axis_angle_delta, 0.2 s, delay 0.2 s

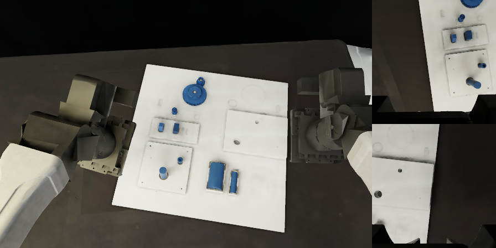R 351 -280 102, 31 -5 -95, -12 -99 2, 41. L 362 118 118, 34 -12 -93, -35 -94 0, 40. Camera 154 -14 735, 42 -4 -91, -7 -100 1

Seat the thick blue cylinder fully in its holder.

right position: 0.2 -1.5 1.4; rotation: 0.14 -0.79 0.59 3.1; gripper: 4.2
left position: 0.0 0.0 0.0; rotation: 0.58 0.63 -0.52 0.1; gripper: 4.0
